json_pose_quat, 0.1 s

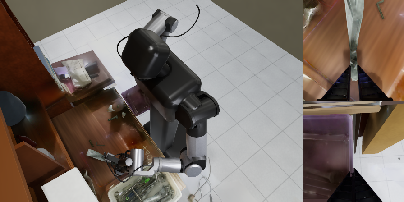R -59 -341 -19, 60 -4 -80, -7 -100 1, 2. L 367 72 23, 29 -46 -84, -83 -55 1, 16. Camera 374 418 1239, -30 -40 -86, -80 60 0
{"right": {"position": [-0.059, -0.341, -0.019], "rotation": [0.013, 0.947, -0.030, 0.319], "gripper": 0.002}, "left": {"position": [0.367, 0.072, 0.023], "rotation": [0.139, 0.845, -0.453, 0.247], "gripper": 0.016}}

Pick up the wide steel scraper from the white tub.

{"right": {"position": [-0.054, -0.341, -0.021], "rotation": [0.013, 0.947, -0.028, 0.319], "gripper": 0.000}, "left": {"position": [0.371, 0.069, 0.020], "rotation": [0.139, 0.843, -0.452, 0.256], "gripper": 0.000}}
